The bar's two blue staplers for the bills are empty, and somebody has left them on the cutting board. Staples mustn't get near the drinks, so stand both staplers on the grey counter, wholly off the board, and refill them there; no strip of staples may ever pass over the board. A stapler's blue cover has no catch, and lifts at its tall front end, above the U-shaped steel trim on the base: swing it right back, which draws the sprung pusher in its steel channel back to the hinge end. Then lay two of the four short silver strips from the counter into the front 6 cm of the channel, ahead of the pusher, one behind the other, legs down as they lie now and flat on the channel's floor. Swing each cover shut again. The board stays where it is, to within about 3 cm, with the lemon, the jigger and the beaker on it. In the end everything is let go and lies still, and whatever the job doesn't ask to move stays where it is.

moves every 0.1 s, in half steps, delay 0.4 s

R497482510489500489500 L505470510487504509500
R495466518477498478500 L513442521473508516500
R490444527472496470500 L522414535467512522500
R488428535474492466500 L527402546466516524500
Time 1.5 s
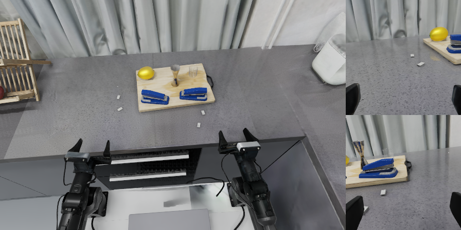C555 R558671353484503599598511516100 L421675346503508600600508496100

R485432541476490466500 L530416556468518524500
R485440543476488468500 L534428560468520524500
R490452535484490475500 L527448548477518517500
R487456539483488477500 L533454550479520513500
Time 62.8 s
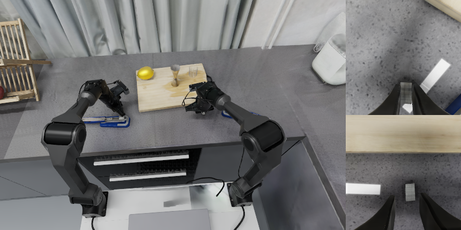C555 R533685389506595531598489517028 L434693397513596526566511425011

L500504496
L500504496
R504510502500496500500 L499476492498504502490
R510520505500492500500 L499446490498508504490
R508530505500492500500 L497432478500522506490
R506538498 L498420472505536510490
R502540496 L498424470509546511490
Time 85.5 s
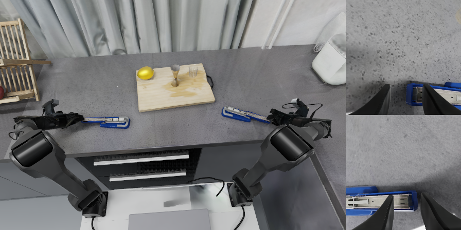C555 R609685376475573563577555468031 L393688380539572557587450503033

L510496499
L506498498
hold
hold
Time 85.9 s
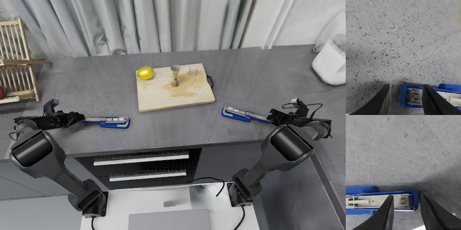C555 R609685376474573563577555468031 L395687380542569559584446503033

hold
hold
R502512504504496504500 L498512500502502496500
R504526506506492506500 L498524500505502492500
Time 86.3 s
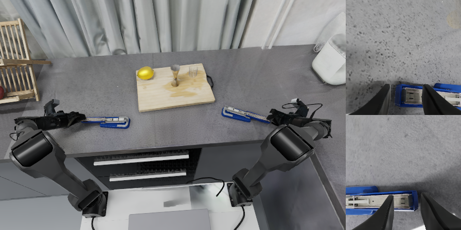C555 R609685376474573563577555468031 L396687380544568559583444502033

R499524508504492506500 L504522500502504494500
R493516508500494506500 L514514501496506498500
R486508507498494504500 L518506499494506500500
R481502509496494504500 L522504499490508499500
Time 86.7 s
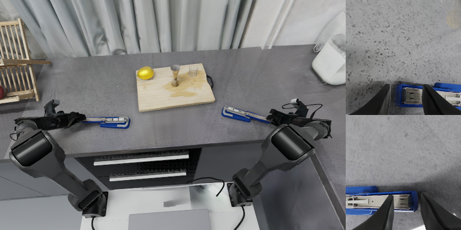C555 R609687376472572564577556470031 L396689380545567559582443501033

R477502511494494504500 L522504499488508501500
R475504508492492505500 L522504499488510501500
R480498505494494502500 L518494499494506502500
R484492503496496500500 L512486497498502502500
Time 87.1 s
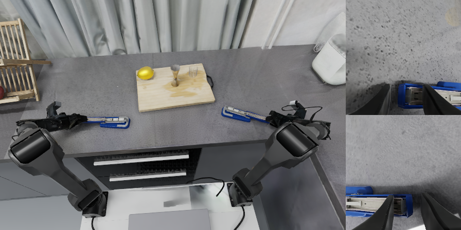C555 R608689377469571563576558472031 L397690380548567557581442500033

R486484499500498498500 L510474497504498500500
R488474499502500496500 L510462497508496501500
R490454497508506495500 L512448497514492501500
R490442497512510495500 L512434499516490499500
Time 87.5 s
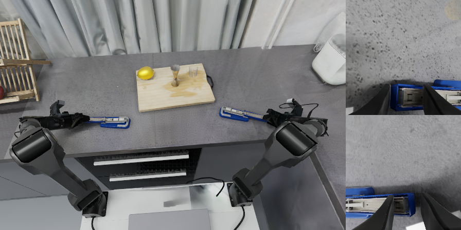C555 R606689379467572561575559472031 L399690380549569554581442501033

R484426501514510495500 L520422499516490499500
R480416507516512497500 L528416498512492499500
R469420510503504492500 L536432498497500508500
R461430515489496487500 L542448501483510517500
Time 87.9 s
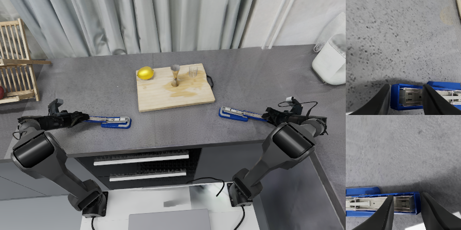C555 R604684379470571563577557472031 L401684380546566560582443500033

R463448518475492478500 L540464503474516528500
R467464516468492470500 L536476502472514536500
R471474514473498460500 L532482500475510542500
R475474516481502453500 L530482502479506547500
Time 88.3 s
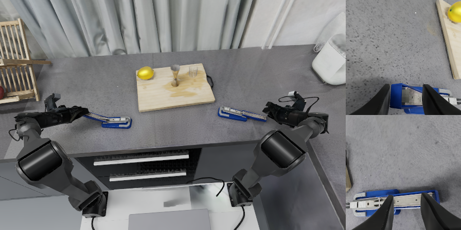C555 R599673380473570566578556472031 L406672380544567560584445499033

R477472521487506447500 L528480506491500551500
R484466529494508443500 L527476510500496554500
R480464537499508448500 L533474514509494553500
R471460542503508452500 L535468522515492549500
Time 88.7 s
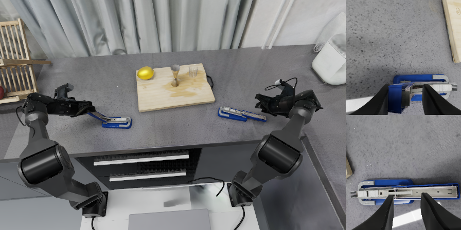C555 R589670381480585548588538471031 L414670378535583542593462497033

R467464548507506452505 L540470529519492547500
R465470550505506450505 L544474533523494546500
R479480547506504444507 L536478536525496550507
R491482544510502441506 L525478542527496554507
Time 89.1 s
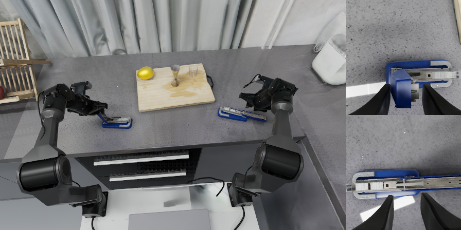C555 R580669382499593537594513469031 L423669375515593534599485496033

R495486544518498439510 L519486543528498556511
R493488546522494439508 L519494543530502558508
R487504547526490440510 L525508542536506556510
R481518547526488440507 L531522540539510555507
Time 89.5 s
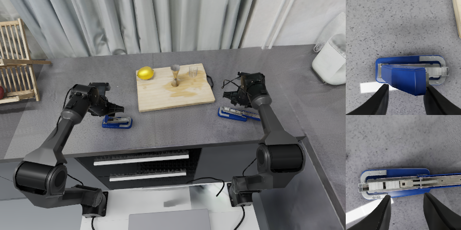C555 R571669385521593531595488469040 L433670373493594534600509496039

R475494548527486454500 L535498540538512539500
R470464554528482470500 L541468543534514524500
R480432531529480484523 L528436526534518508523
R491412507528478494523 L512418507532520500523
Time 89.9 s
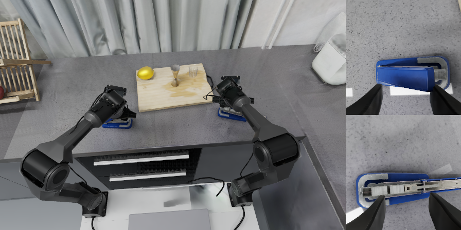C555 R566675386545583534589464472053 L438675373469586540593536496053

R502418498526482494535 L496424500530518500534
R510436497523486491525 L488442501526514504524
R512454503519490489512 L488460507522512507511
R512460507519490489500 L489466513519510509500
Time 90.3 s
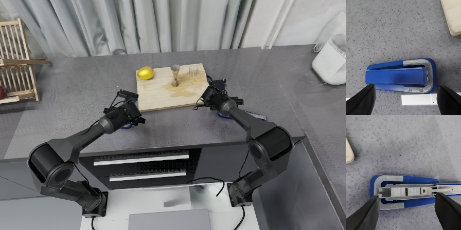C555 R559673387546578543589461476074 L445673372469582548592538494076

R511460509519490489500 L491466515520510507500
R511462509519490489500 L491466515520510507500
R511462511519490489500 L491466517519510509500
R513464517517492489500 L492468524521508509500
